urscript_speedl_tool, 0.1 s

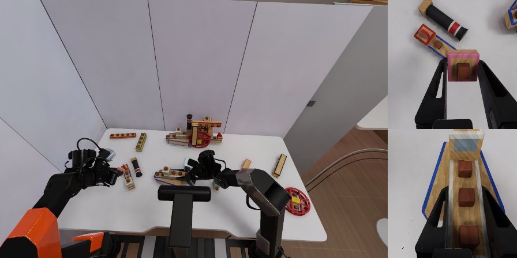R -46 709 376, -87 47 16, 19 1 98, 32. L -308 648 357, 29 76 58, 91 -2 -42, 30. Camera 808, 3 72 70, 100 -4 0

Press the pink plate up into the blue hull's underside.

speedl(in_tool([0.043, -0.008, 0.152, 0.44, 0.18, -0.22]), a=5) # right
rq_move(254) # right
speedl(in_tool([0.001, -0.114, -0.084, 0.34, 0.27, -0.38]), a=5) # left
rq_move(255) # left
